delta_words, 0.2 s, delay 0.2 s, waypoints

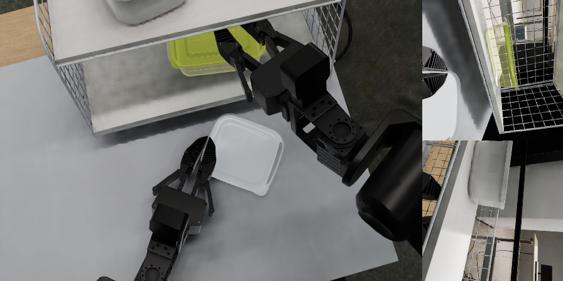R 24 760 283, -58 27 77, 80 0 60, 21. L -9 948 137, 34 26 90, 94 0 -35, 2. Camera 965, 0 99 15, 100 0 0

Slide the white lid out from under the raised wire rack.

R left 1 tipaway 0 L right 86 up 1 away 18 cw 12 close 2
